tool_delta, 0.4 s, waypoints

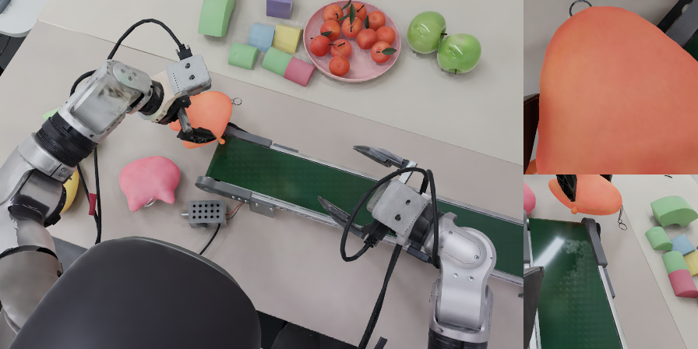R 106 529 192, -73 30 61, 52 -34 79, 74. L -96 622 338, 56 81 19, 34 -1 -94, 82. Camera 733, 0 94 35, 100 0 0

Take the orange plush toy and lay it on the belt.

R499492504500501479499 L539544491493504505490
